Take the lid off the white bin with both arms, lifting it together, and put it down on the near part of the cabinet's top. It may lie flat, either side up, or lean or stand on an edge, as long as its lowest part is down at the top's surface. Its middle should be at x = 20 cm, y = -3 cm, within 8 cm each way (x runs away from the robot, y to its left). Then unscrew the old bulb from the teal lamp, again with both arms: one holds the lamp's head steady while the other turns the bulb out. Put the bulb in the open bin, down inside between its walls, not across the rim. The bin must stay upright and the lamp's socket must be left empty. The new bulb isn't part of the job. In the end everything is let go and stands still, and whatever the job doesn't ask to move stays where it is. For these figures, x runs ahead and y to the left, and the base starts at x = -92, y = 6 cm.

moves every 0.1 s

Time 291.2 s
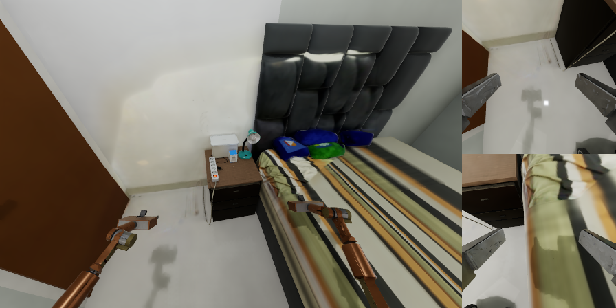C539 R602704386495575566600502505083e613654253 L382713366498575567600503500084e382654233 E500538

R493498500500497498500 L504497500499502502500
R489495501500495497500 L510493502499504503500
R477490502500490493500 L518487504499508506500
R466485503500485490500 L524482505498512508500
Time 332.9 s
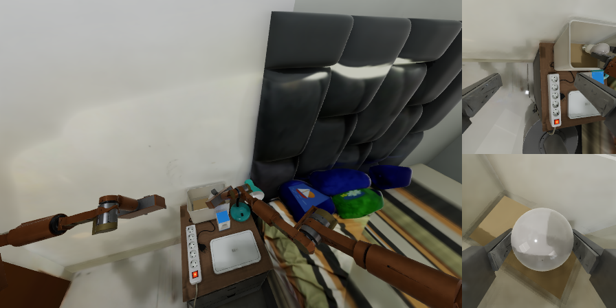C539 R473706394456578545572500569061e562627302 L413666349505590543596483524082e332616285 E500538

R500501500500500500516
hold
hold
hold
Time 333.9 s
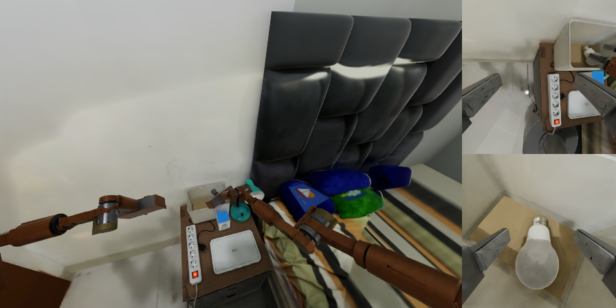C539 R473705394456577546572500570071e563627302 L413666349505590543596483524082e332616285 E500538

R503492497
R505486495
R508480492
R510471489
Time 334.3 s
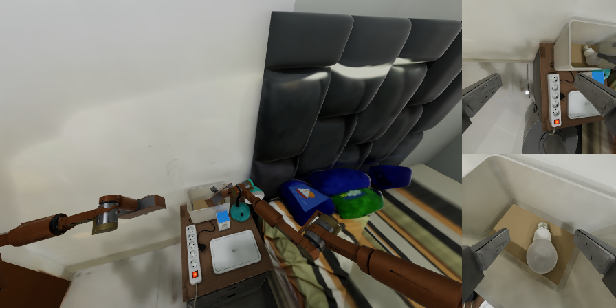C539 R473697392455577546571500570071e566631299 L413666349505590543596483524082e332616285 E500538

R512464488
R514459487
R514455486
R512460487
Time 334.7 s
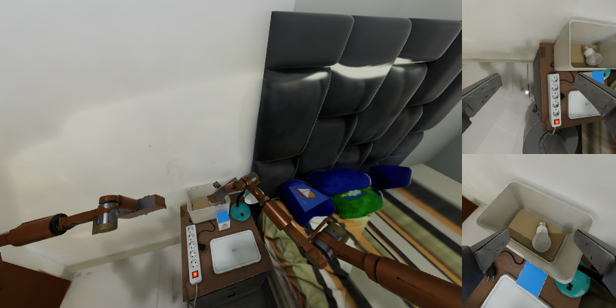C539 R479678385455577546571500570071e573636295 L413666349505590543596483524082e332616285 E500538

R511465489
R508475492
R505485495
R502493498e507500504
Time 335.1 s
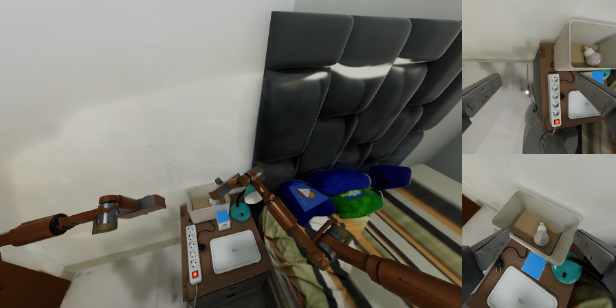C539 R482668382455577546571500570071e575637295 L413666349505590543596483524082e332616285 E500538

Re506500505
hold
hold
hold
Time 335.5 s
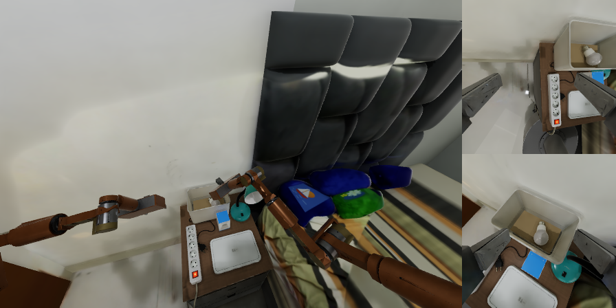C539 R483669382456577546572500570071e576637295 L413666349505590543596483524082e332616285 E500538

hold
hold
hold
hold
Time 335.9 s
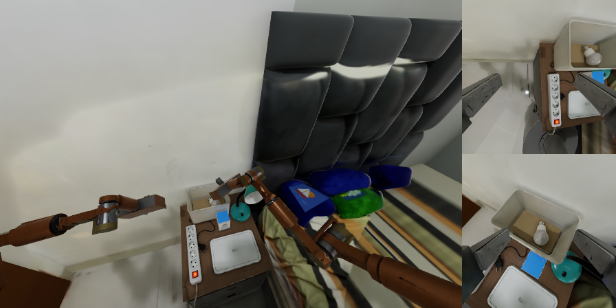C539 R483669382456577546572500570071e576637295 L413666349505590543596483524082e332616285 E500538

hold
hold
hold
hold
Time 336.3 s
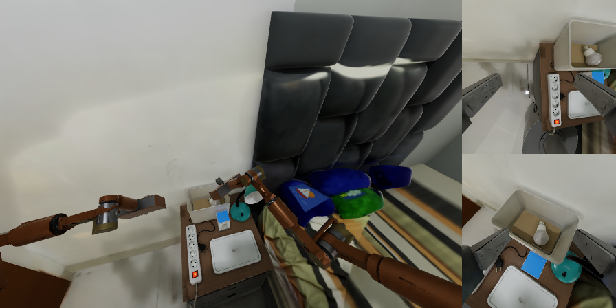C539 R483669382456577546572500570071e576637295 L413666349505590543596483524082e332616285 E500538

hold
hold
hold
hold
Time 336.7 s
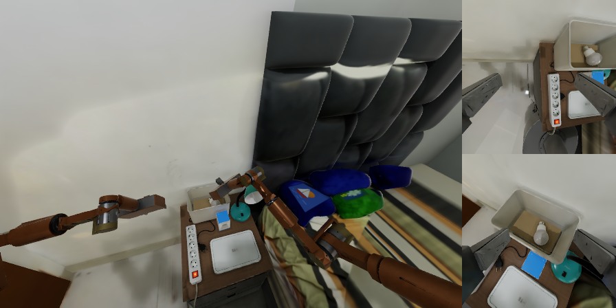C539 R483669382456577546572500570071e576637295 L413666349505590543596483524082e332616285 E500538

done
